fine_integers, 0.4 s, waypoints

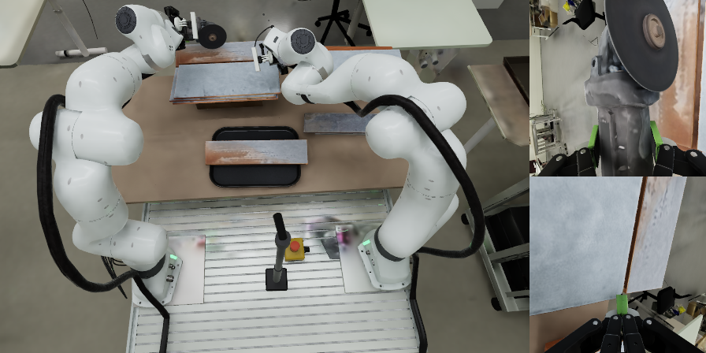R 678 -72 171, 61 15 -78, 76 17 63, 0. L 760 271 254, 67 -25 -70, -73 -6 -68, 61. Camera -229 18 1069, 42 -1 -91, -6 -100 -2
67780,-7153,17069,16450,20553,7355,32,75968,27094,25386,-18106,18932,-9965,6128

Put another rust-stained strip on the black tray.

73878,-9197,17003,18378,18972,6148,0,72956,32210,25087,-19655,17315,-9295,2097
